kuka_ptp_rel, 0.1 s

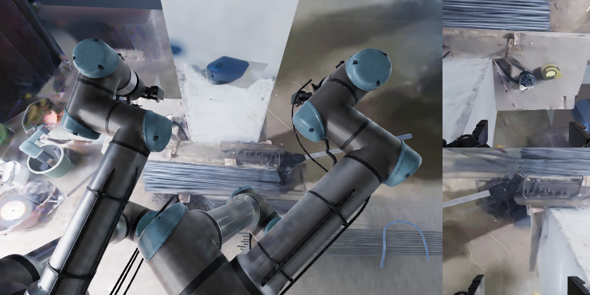R joints 45 -126 111 -95 -71 -42, 372 -269 421, 47 -1 -88, 0 100 -1, 88. L joints 73 -125 113 -102 -81 -14, 375 267 409, 45 3 -89, 0 100 4, 88. Camera -125 -8 999, 49 2 -87, 5 -100 1

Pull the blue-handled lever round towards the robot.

R: PTP_REL {A1 -1.01, A2 0.71, A3 0.00, A4 -0.58, A5 0.16, A6 -0.42}
R: GRIP(54.6)
L: PTP_REL {A1 -0.82, A2 -0.25, A3 0.34, A4 0.02, A5 0.26, A6 -0.79}
L: GRIP(47.6)
